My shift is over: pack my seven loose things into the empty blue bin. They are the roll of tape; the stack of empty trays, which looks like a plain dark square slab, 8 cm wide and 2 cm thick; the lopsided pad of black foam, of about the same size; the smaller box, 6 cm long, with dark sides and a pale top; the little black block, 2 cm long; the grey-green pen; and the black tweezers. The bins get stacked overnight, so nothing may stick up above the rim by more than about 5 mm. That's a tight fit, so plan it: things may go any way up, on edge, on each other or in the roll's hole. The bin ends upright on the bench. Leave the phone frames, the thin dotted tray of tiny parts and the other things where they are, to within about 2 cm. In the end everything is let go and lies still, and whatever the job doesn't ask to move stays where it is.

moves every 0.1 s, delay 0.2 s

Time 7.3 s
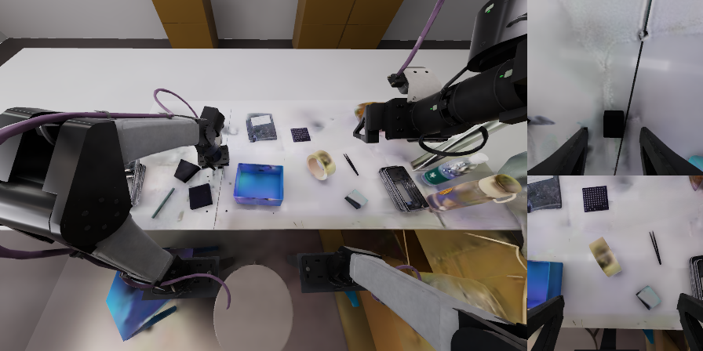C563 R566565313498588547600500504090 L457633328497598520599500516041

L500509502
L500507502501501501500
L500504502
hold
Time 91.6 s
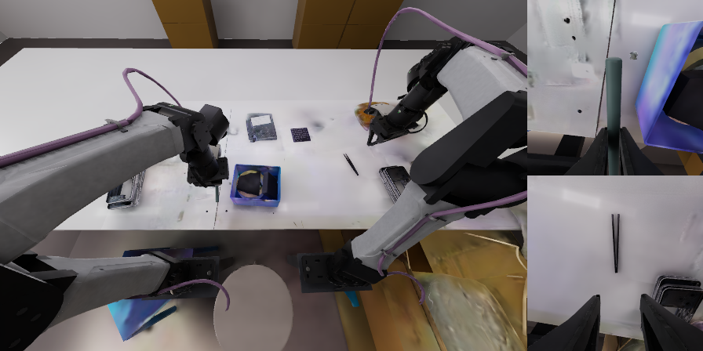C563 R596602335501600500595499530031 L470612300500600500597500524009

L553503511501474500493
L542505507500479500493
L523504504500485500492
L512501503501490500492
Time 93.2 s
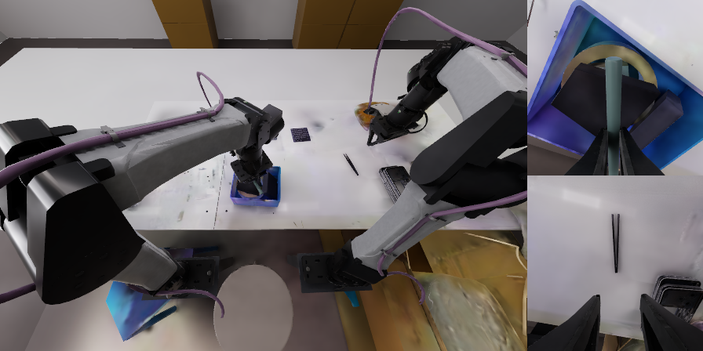C563 R596602335501600500595499530031 L492614304501600501585499552009

L498504500
L498507500
L498510500
L498514500
L498516500
L498515500
L498513500
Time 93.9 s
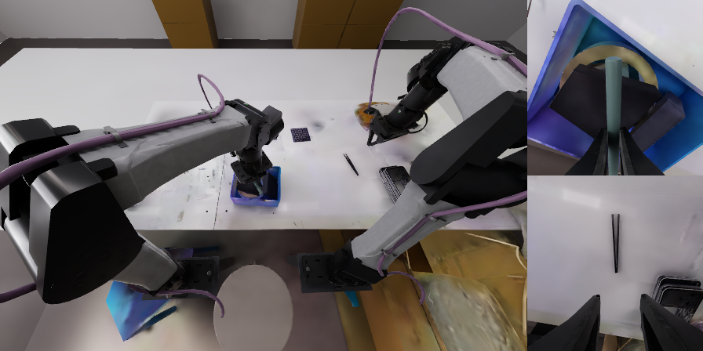C563 R596602335501600500595499530031 L492616304501600501585499552009

L498510500
L498508500
L498506500
L497506499
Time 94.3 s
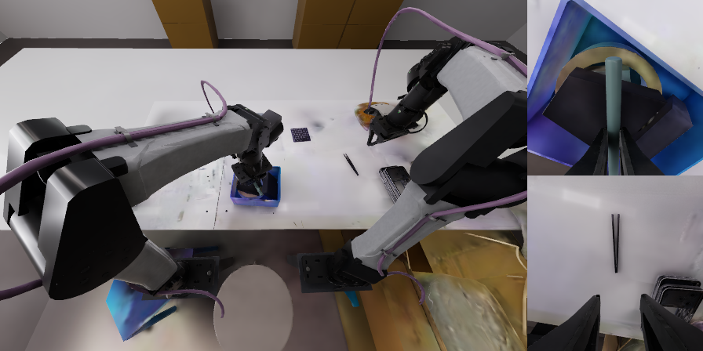C563 R596602335501600500595499530031 L493617304501600501585499552009

L497506499
L497505499
L498502500
hold
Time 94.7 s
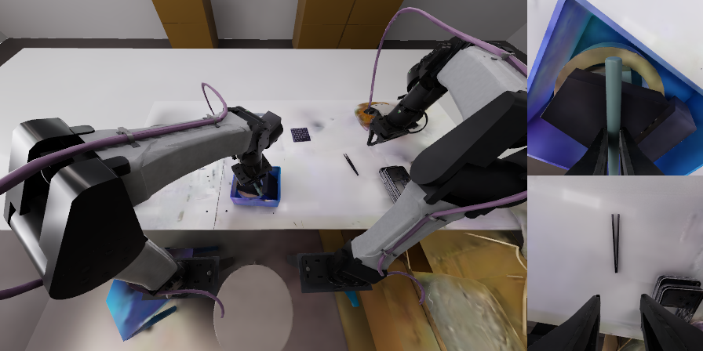C563 R596602335501600500595499530031 L492619303501600501585499552009

hold
hold
L500500500500501500514
L500500500499501500512
L500500500500501500510
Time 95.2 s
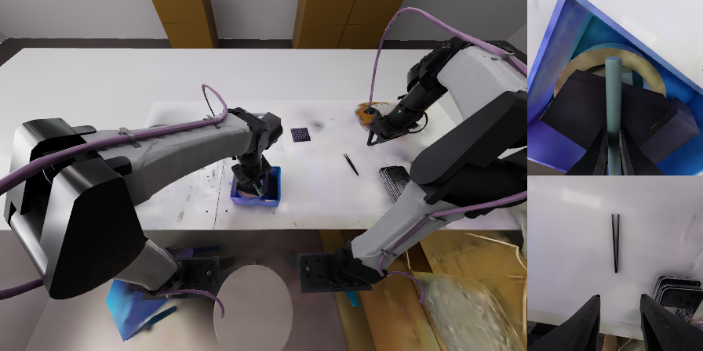C563 R596602335501600500595499530031 L492619304500600501585499552010

hold
hold
hold
R501509500 L500492500
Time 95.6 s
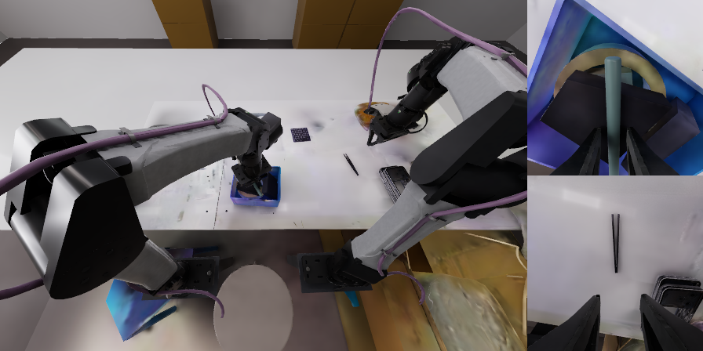C563 R596602335501600500595499530031 L492619304500600501586499551020

R501519501 L499485501500499500500
R501535501 L500470501
R501544503 L501456502
R502549505 L487446498501496500500
R504549509504500499500 L470443493500493500500
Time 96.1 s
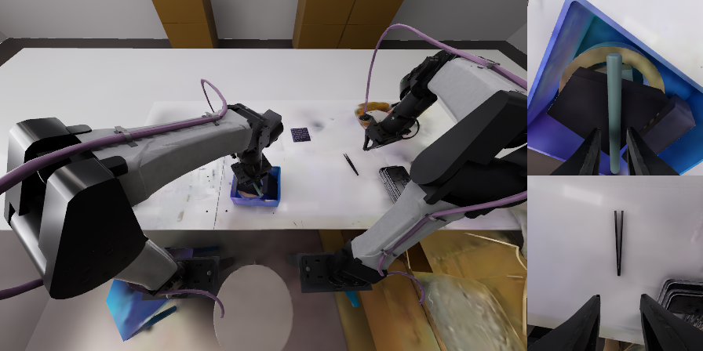C563 R595612333499600497595502530031 L493614304500600501586499551020

R505542511505500498500 L444455486500489501500
R505537512504500499500 L429466484500487500500
R504528510 L421480481500486500540
R503520507 L422490480499487501540
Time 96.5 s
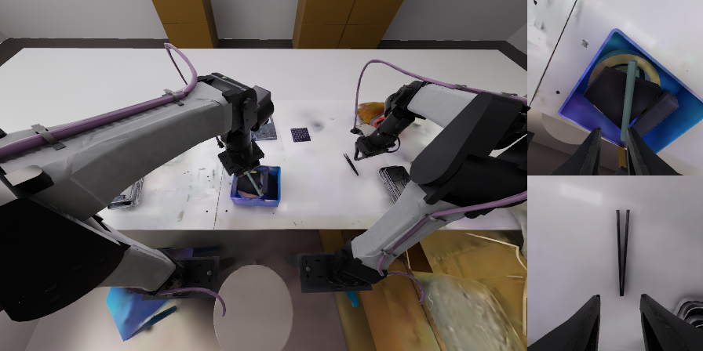C563 R595624333500600499595500530031 L480601304501600502580498560020

R501513504 L426495482500488500540
R499509501 L428496484501489500531
R499509499 L430496485501491500521
R498509498 L434497487502493500506
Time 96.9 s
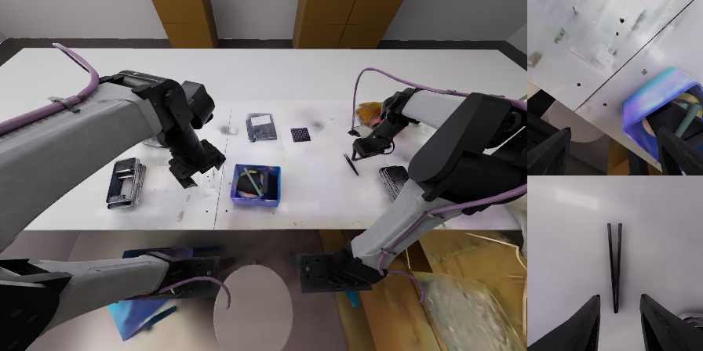C563 R596626335501600501595498530031 L453600298500600500567501574084

R499507498 L447501489502497500500
R499504499 L459505490502500500500
L478502496503503500500
L491498500504503500500
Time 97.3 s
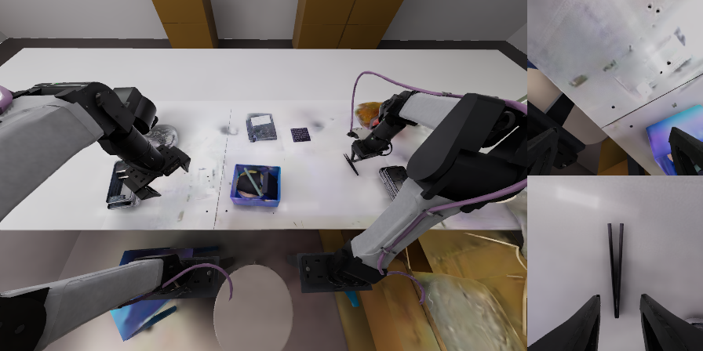C563 R596629335500600500595500530031 L433602294500600498557502582089

L498495503504503500500
L500494503504502500500
L501494502504501500500
L501494502504500500500
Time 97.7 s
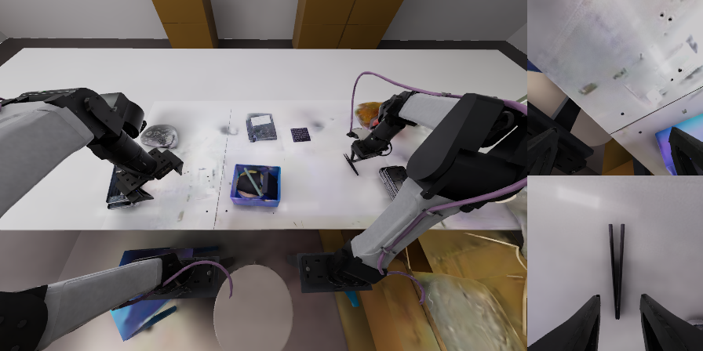C563 R596629335500600500595500530031 L431603293500600498560502580089

L500495502503500500500
L501496501
L501499501
hold
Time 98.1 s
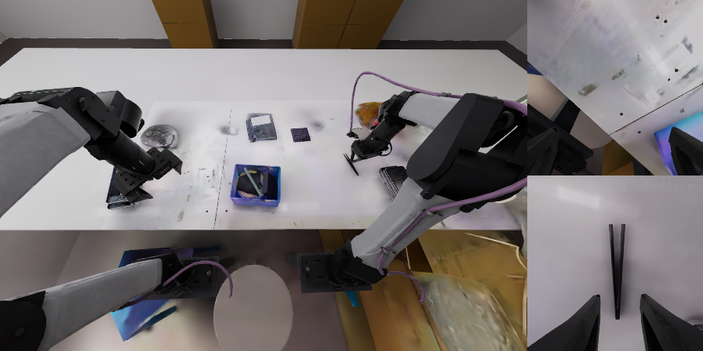C563 R596629335500600500595500531031 L431602293500600500560500580089

hold
R499502500
R499505500
R499508500
R499511499
R499512499
R499511499
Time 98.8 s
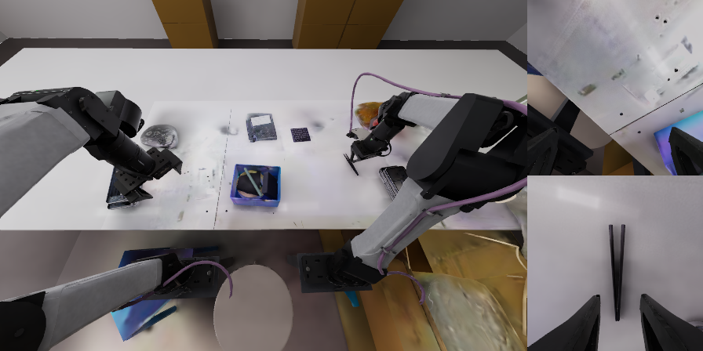C563 R596630335500600500595500531031 L431602293500600500560500580089

R500511500
R500511501
R500512501
R499513500
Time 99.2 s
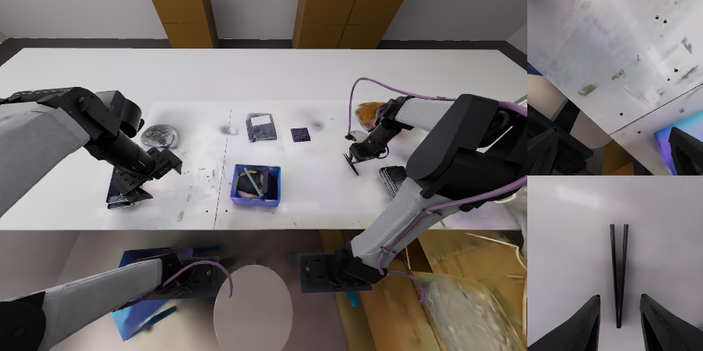C563 R596633334500600500595500531031 L431602293500600500560500580089

R499511500
R499508500
R500505501
R499503501
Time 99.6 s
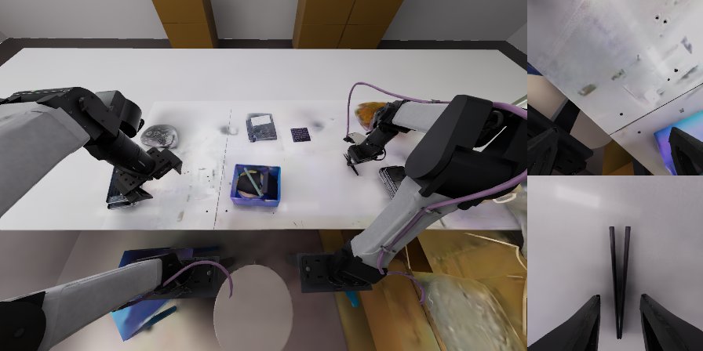C563 R596635334500600500595500531031 L431602293500600500560500580089

R499503500
R499503500
R499503500
R499503499
R499502499
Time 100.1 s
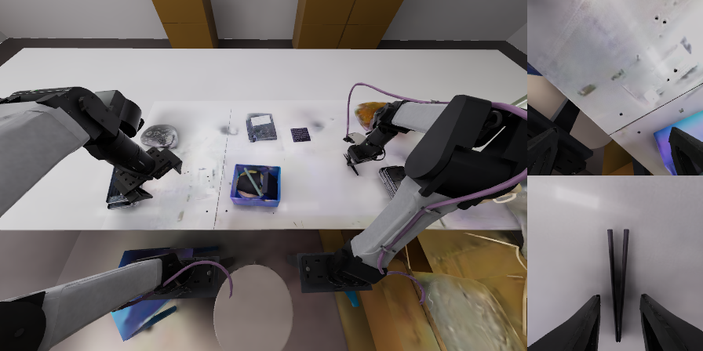C563 R596636335500600500595500531031 L431602294500600500560500580089

hold
hold
hold
R500500500500500500469
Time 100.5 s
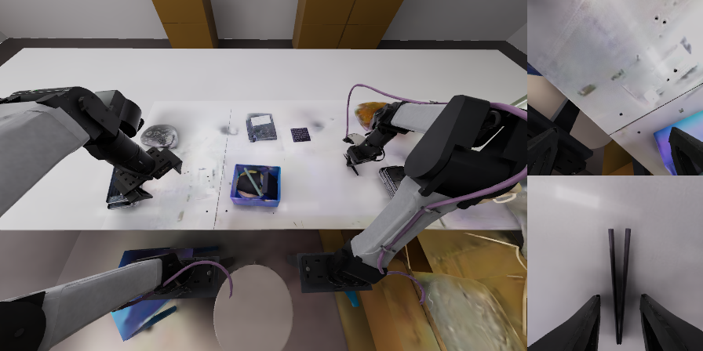C563 R596636334500600500595500531031 L431602294500600500560500580089

R500500500500500500469
R500500500500500500488
R500500500500500500492
R500500500500500500492
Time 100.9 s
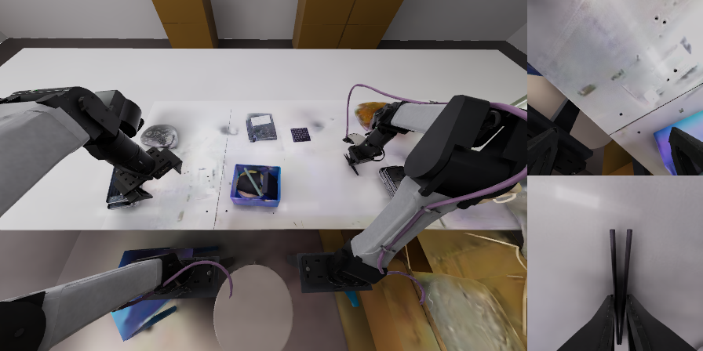C563 R595636334500600500595500531009 L431602294500600500560500580089

R500500500500500500492
R500492500
R501484500
R494468499
R488452498
R472442495
R458435491503499499492
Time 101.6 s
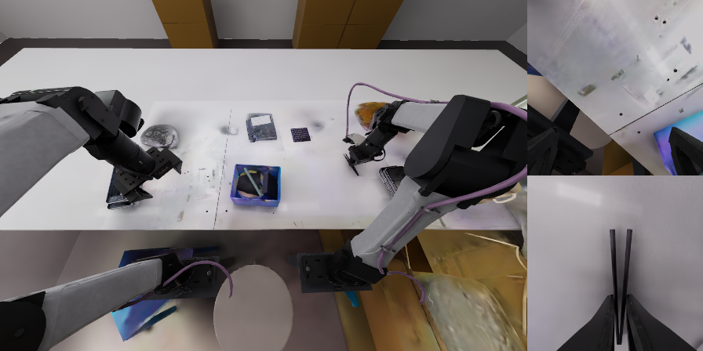C563 R594634333499600497595502531009 L431602294500600500560500580089

R443441485503499499492
R433453478
R427469471499500500492
R426477471
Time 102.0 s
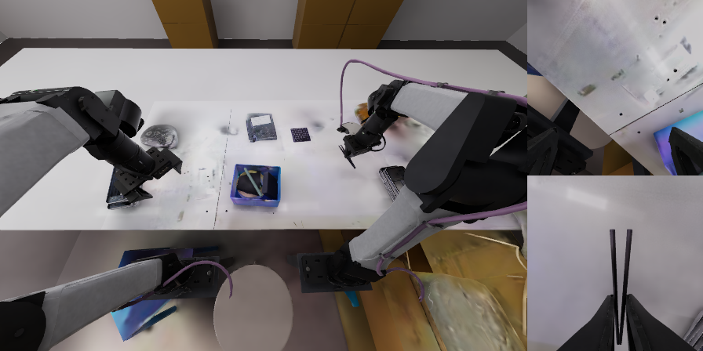C563 R577618332500600501593499536009 L431602294500600500560500580089

R426481473500502500492
R427483475502503500492
R427485476502504500492
R427487477502504500492
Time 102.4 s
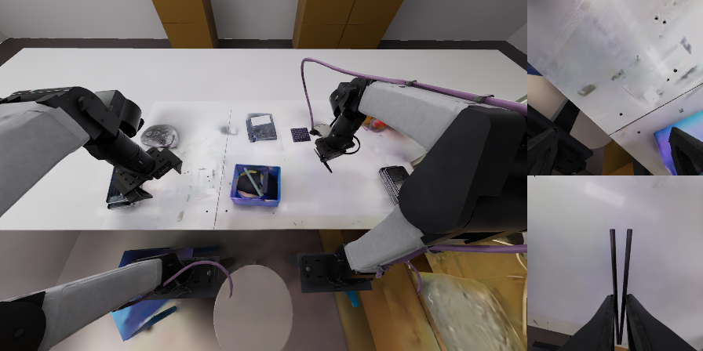C563 R550614323500600498591500542009 L431602294500600500560500580089

R427489478502505500492
R427489478502505501492
R427489480503505501492
R425489483503506501492
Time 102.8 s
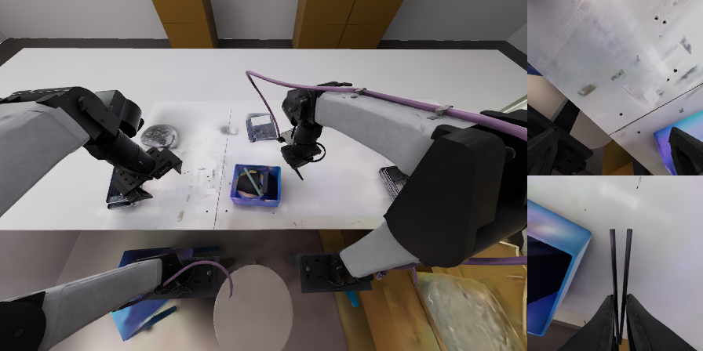C563 R523614315501600498589500546009 L431602294500600500560500580089

R427493486502506501492
R430495486501506501492
R447499489501506500492
R461503493501506500492
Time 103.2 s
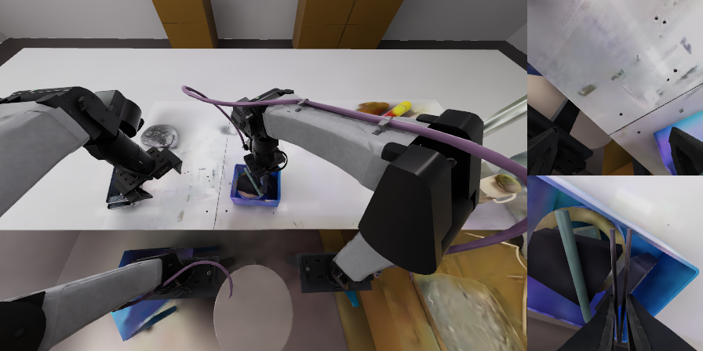C563 R497613308500600499588500548009 L431602294500600500560500580089

R482501498501506500492
R494497503502506500492
R499493506503504501492
R499491507503503501492
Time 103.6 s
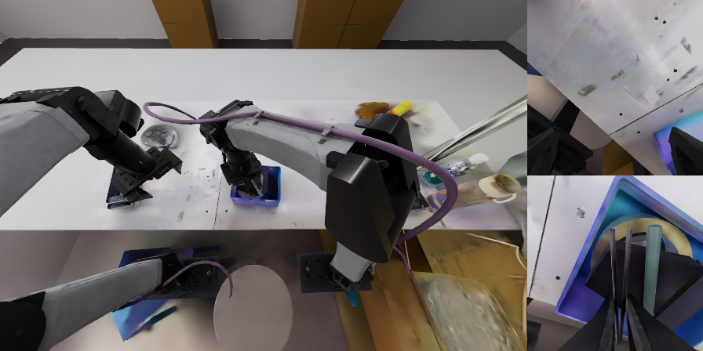C563 R487616304501600497589500546009 L431602294500600500560500580089

R499491507503502501492
R499491507503502501492
R500492506
R502495504
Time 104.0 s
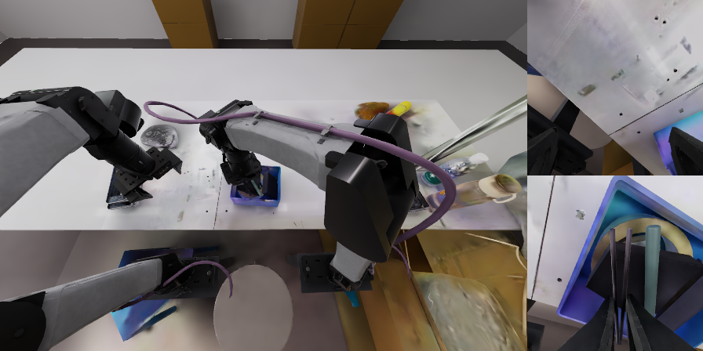C563 R487615304500600498590501544009 L431602294500600500560500580089

R503496503
R503497503
R502497502
R501497501
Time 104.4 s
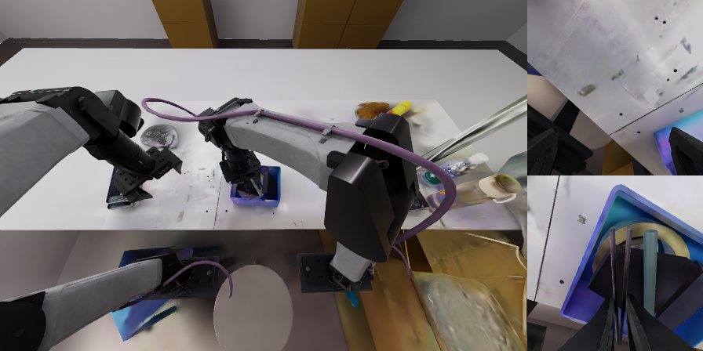C563 R487615305500600499590500543009 L431602294500600500560500580089

R500497500
R500498500
R499498500
R499498500
R499498500
R499498500
R499498500
R499498500
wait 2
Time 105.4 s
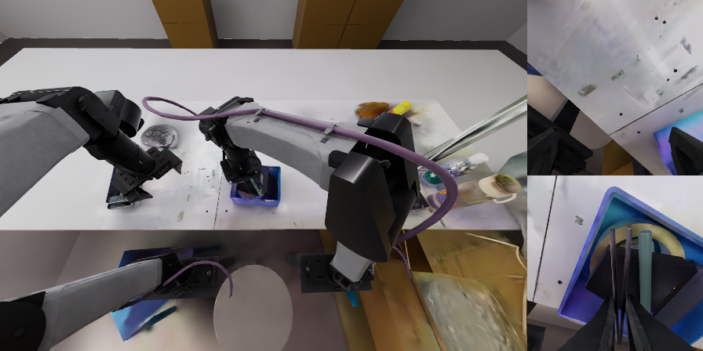C563 R487614305501600500590500543009 L431602294500600500560500580089

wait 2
R501501501
R502503501501499500492
R502506501
R502509501
R502513500
R502515499
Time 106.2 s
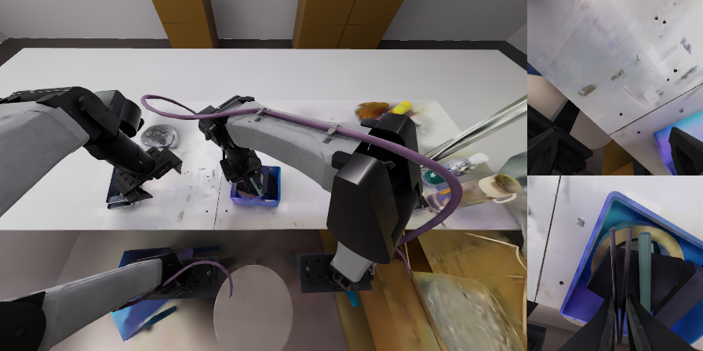C563 R487614306499600501590500543009 L431602294500600500560500580089

R502515499
R501515499
R501514499
R501514499
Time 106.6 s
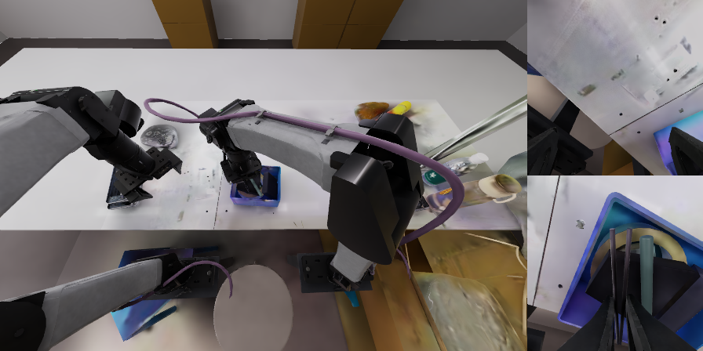C563 R487616306499600502590500543009 L431602294500600500560500580089

R502514498
R503513497
R503513497
R503512497498500498492
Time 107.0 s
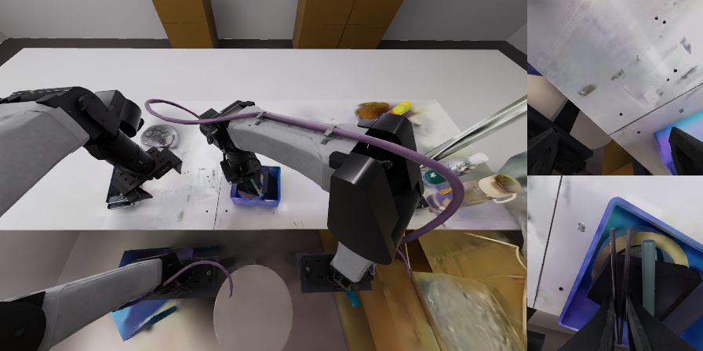C563 R486616307498600502590501543009 L431602294500600500560500580089

R503511498
R501508499
R500507499
R500506499
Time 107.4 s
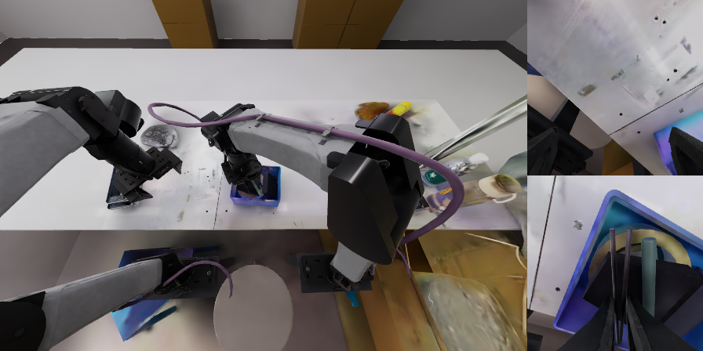C563 R487617306499600502590500543009 L431602294500600500560500580089

R501505499
R501503499
hold
hold
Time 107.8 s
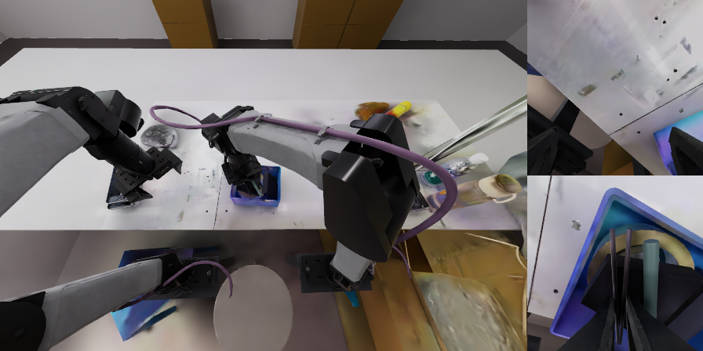C563 R487619306500600501590500543009 L431602294500600500560500580089

hold
R500500500500500500514
R500500500500500500511
R500500500500500500508
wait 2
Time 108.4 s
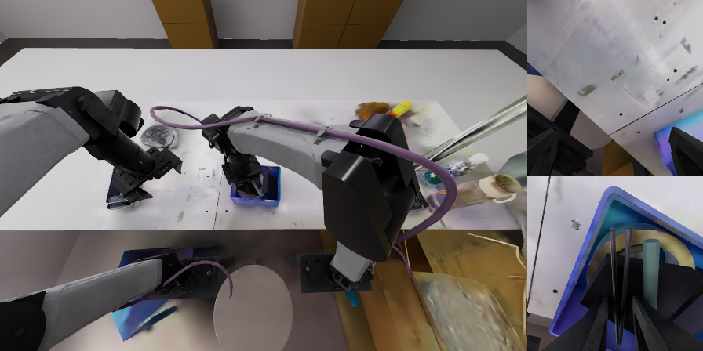C563 R487619306500600501590500543019 L431602294500600500560500580089

hold
R500493499
R499487498
R500472498
R500456500
R514445499500501501500
R530442495500502500500
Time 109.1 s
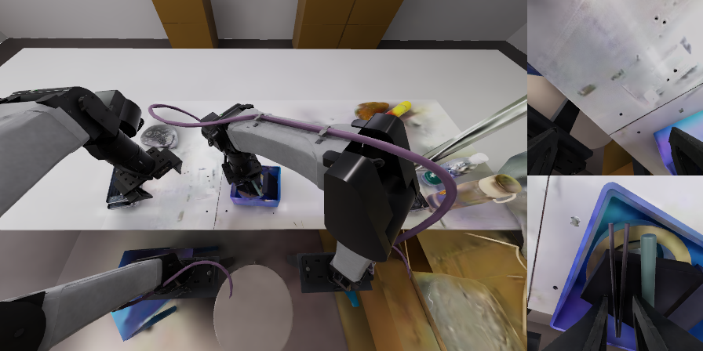C563 R487615306500600501590500543019 L431602294500600500560500580089

R557455488499504499500
R574464486499505500500
R583477484500505500540
R582487484500504500540
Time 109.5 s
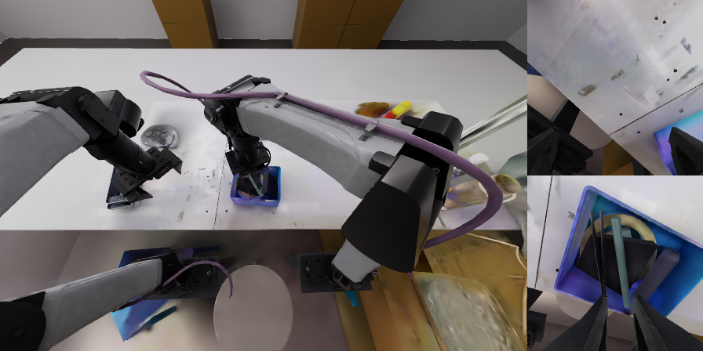C563 R499603305501600500592499538019 L431602294500600500560500580089

R574493487500502501540
R569496489501500501532
R554500492502498501522
R541503493502496502507
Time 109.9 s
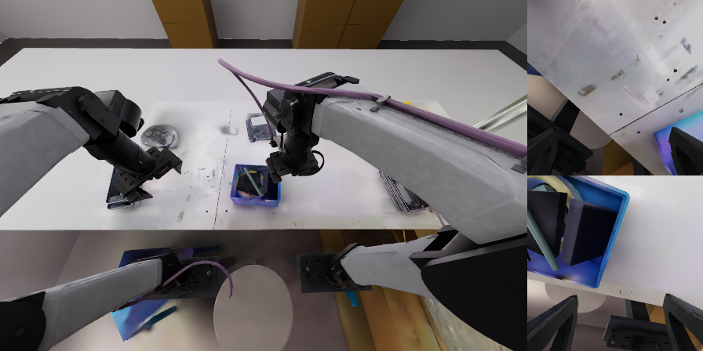C563 R524601301502600498595499530075 L431602294500600500560500580089

R521501498503495502500
R508498501504495502500
R500494503504496502500
R499493502504497502500
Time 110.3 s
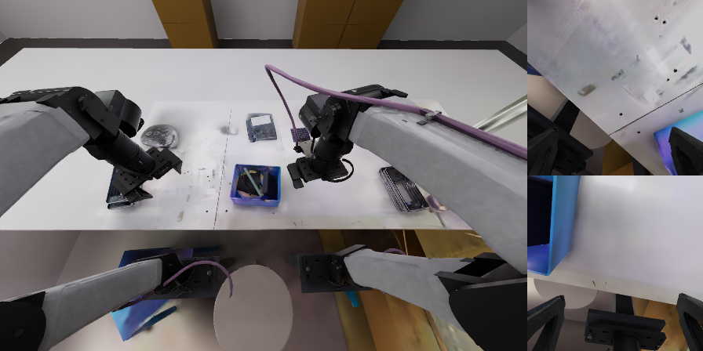C563 R538604299502600497595499530088 L431602294500600500560500580089

R499493500503498502500
R499493500503499502500
R499494500503499501500
R499496500
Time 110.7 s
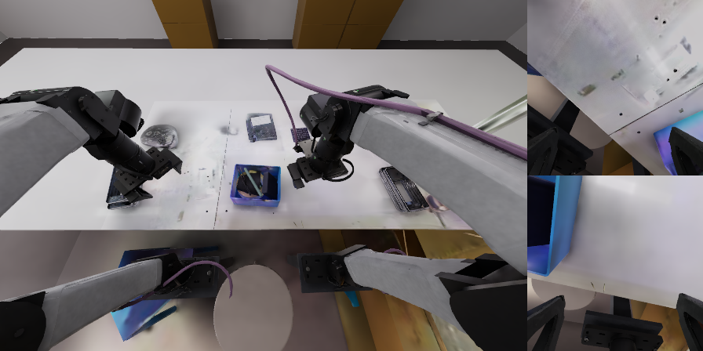C563 R538603299501600499595499532088 L431602294500600500560500580089

hold
hold
hold
hold
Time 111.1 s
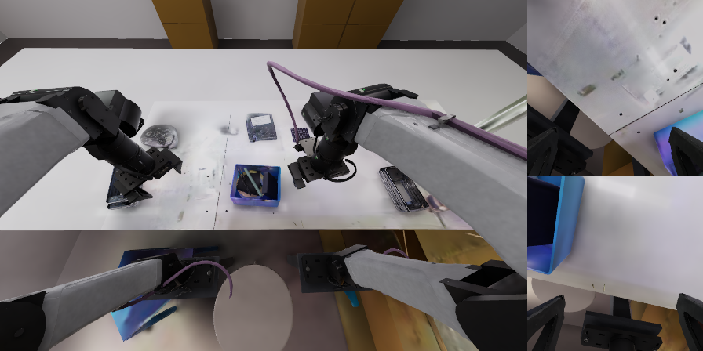C563 R538602299501600500595499532088 L431602294500600500560500580089

hold
hold
hold
hold
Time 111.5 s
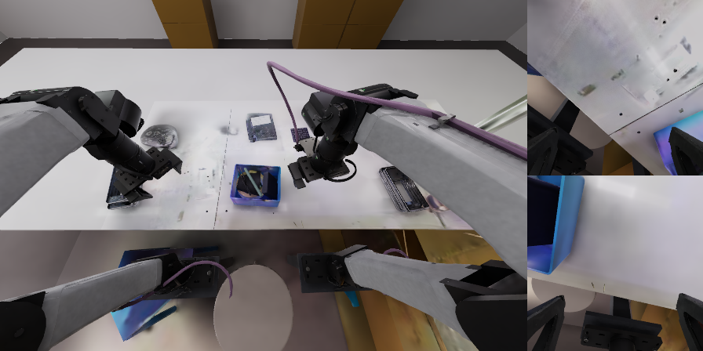C563 R538602299501600500595499532088 L431602294500600500560500580089

hold
hold
hold
hold
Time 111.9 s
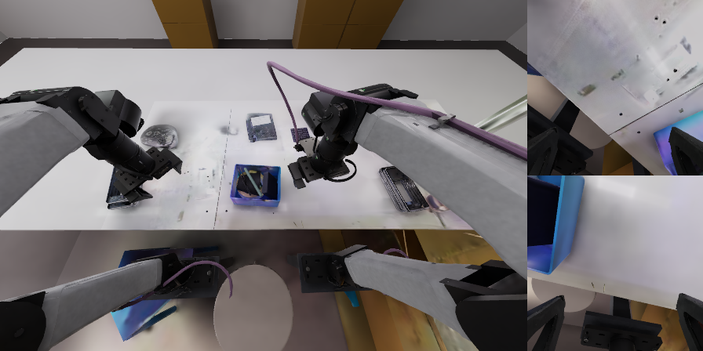C563 R538602299501600500595499532088 L431602294500600500560500580089

hold
hold
hold
hold
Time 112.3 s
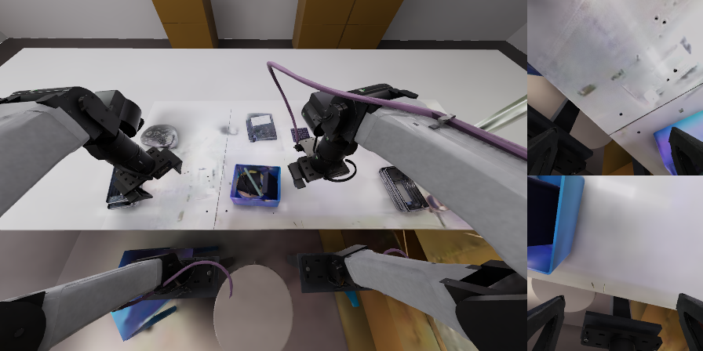C563 R538602299501600500595499532088 L431602294500600500560500580089

done
